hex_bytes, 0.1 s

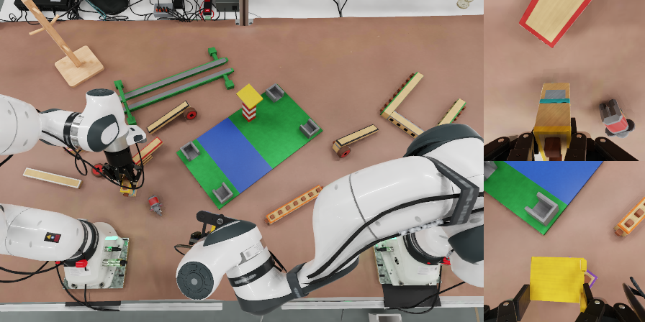R -76 889 89, 7 95 30, 97 0 -23, 66. L -404 966 275, -3 87 -50, 100 0 -6, 32. Camera 1036, -1 94 35, 100 1 0

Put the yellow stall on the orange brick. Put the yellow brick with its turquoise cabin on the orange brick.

88687B8317DE818885B2F800800800800800800FEA
